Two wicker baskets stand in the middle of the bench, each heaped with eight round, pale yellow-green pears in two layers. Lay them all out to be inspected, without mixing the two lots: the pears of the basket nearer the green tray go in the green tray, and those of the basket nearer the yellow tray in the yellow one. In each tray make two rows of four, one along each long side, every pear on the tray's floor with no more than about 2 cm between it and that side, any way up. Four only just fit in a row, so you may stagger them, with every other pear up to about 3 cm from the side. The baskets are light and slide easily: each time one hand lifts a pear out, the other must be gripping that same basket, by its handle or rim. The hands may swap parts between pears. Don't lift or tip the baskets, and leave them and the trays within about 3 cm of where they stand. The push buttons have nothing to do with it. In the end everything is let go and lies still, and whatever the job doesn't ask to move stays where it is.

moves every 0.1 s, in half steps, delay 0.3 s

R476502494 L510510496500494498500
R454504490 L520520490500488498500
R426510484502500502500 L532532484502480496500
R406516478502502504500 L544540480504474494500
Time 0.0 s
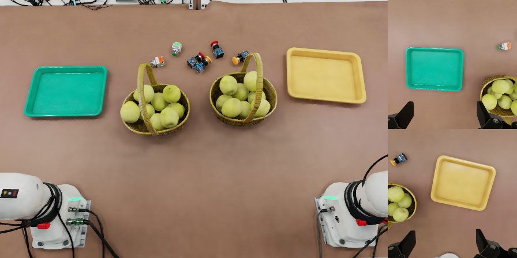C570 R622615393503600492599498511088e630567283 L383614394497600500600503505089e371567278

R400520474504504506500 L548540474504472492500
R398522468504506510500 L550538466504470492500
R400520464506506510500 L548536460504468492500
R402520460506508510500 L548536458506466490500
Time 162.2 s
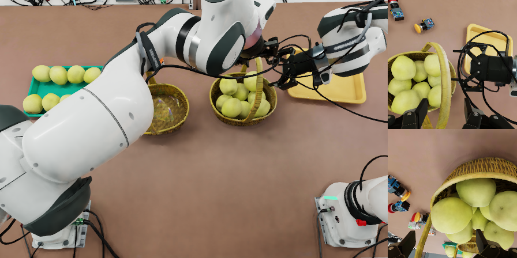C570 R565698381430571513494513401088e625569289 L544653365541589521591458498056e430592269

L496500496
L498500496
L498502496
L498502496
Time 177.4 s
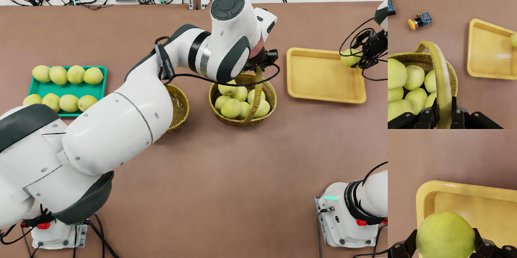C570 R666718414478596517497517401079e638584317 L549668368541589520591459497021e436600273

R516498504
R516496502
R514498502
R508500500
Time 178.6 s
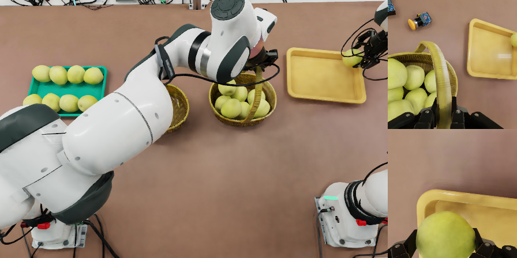C570 R669720414480597516496515401079e639586319 L549668368541589520591459497021e436600273

R502510500514500506490
R504520500520500510490
R502530500526500512490
R502538496520500508490
R502542494514500504490
R498530496510500500490
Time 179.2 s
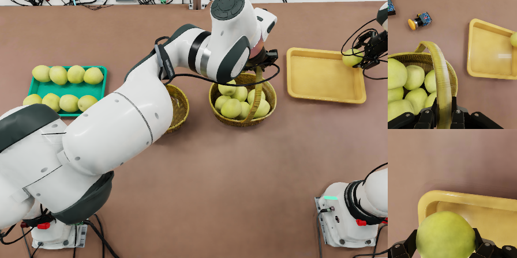C570 R670720415478596518495518402079e640586319 L549668368541589520591459497021e436600273

R496518500510500500490
R496508500508500498490
R500502500508500498490
R500500500508500498490
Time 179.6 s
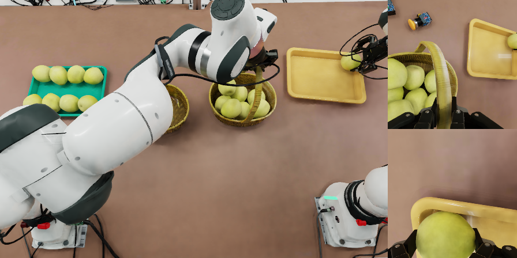C570 R670725414474594524494523403079e643588320 L549668368541589520591459497021e436600273

R500500498508500498490
R498502496506498500514
R498502494504498500509
R498498494502498500509
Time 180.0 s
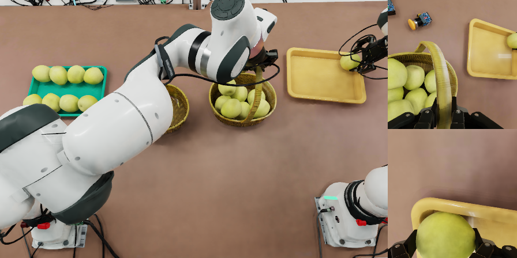C570 R670726415474593525494524403079e643588321 L549668368541589520591459497021e436600273

R498498494500500500506
R498496498
R496494498
R498494498
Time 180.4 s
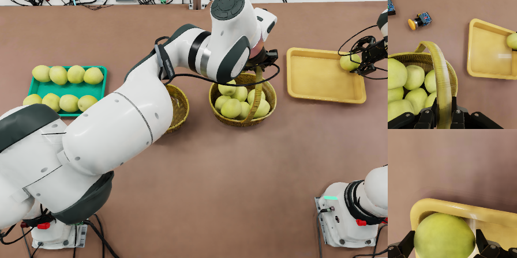C570 R670727415475593527494526404088e643588321 L549668368541589520591459497021e436600273

R498494498
R498494498
R498496498
R498496500
R504476494
R510456488
R504448480498498500500
R496444470494496500500
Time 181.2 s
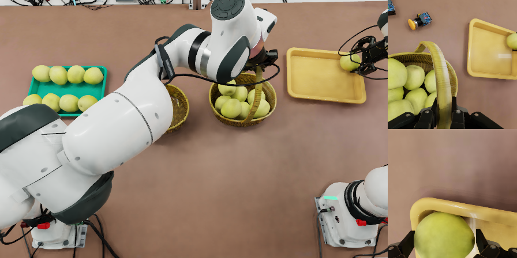C570 R670726414475593527494527404088e643588320 L549668368541589520591459497021e436600273

R470458460486492500500
R448472454482490500500
R426484452478488500500
R416490450476486500500
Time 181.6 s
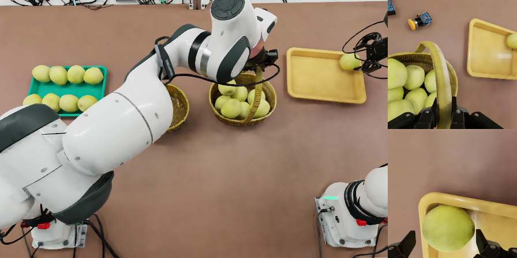C570 R670719413474592528495528404088e642584316 L549668368541589520591459497021e436600273

R416492450474486500500
R420490448474486500500
R424488448476486500500
R426486448476486500500
